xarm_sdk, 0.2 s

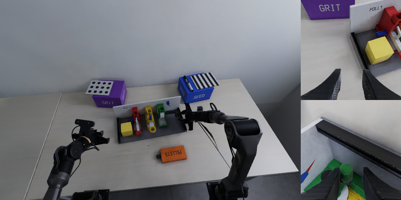R 421 -172 51, 46 58 -67, -80 -7 -60, 29. L 266 271 205, 69 -15 -71, -21 -98 0, 29. Camera -77 17 874, 62 -1 -79, -6 -100 -3
right.set_servo_cartesian([420.8, -172.4, 51.2, -138.2, 25.4, -63.7])
right.set_gripper_position(250)
left.set_servo_cartesian([265.8, 271.4, 205.1, -179.7, -45.1, -12.6])
left.set_gripper_position(248)

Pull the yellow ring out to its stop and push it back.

right.set_servo_cartesian([406.5, -196.1, 71.3, -138.5, 24.5, -64.7])
right.set_gripper_position(257)
left.set_servo_cartesian([265.7, 271.4, 205.0, -179.7, -45.1, -12.6])
left.set_gripper_position(256)
